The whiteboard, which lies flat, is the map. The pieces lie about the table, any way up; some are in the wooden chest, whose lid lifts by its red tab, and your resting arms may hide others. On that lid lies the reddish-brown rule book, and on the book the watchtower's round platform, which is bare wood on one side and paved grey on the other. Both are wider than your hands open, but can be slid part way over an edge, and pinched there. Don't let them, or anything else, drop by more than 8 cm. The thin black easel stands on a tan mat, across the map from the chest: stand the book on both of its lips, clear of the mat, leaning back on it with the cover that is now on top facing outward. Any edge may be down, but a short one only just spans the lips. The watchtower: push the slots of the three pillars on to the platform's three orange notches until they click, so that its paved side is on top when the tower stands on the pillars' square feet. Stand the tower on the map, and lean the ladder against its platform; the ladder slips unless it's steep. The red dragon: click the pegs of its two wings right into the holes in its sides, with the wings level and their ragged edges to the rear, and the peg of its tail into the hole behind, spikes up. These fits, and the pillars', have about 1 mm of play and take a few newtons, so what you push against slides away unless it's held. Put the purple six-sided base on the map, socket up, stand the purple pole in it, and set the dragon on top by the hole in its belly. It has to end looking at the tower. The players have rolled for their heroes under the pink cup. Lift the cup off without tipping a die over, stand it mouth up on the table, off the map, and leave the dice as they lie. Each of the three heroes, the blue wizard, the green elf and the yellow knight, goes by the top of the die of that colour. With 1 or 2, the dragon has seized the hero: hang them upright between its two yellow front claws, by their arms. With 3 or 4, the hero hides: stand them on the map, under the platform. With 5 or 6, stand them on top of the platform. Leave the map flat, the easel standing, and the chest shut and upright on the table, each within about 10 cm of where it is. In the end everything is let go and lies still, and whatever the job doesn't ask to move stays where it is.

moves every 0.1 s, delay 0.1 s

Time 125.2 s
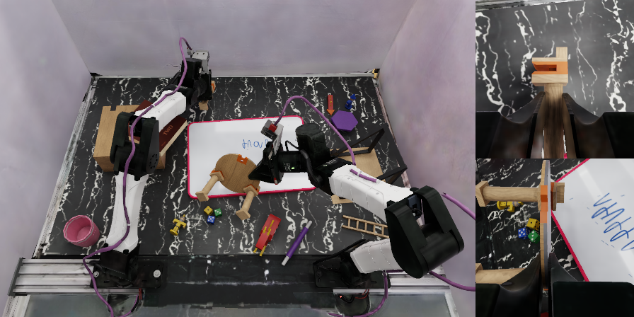C559 R512693354409537517532540586005 L477710447522557579598485484019

L525462451492498478490
L525460452492498477490
L525458452493498477490
L524459451493498477490
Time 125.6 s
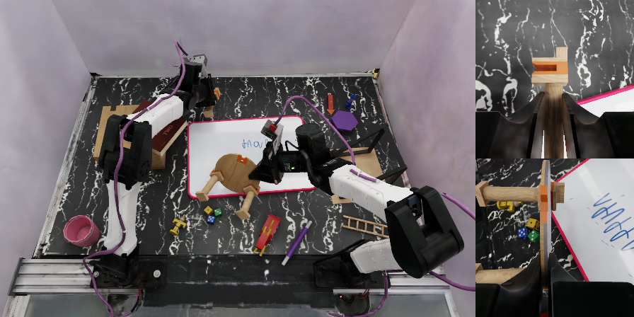C559 R512693354409537517532540586005 L482705434529560575594468489019

L524462450492498478490
L524463450492499478490
L524464450491499478490
L523466449491499478490
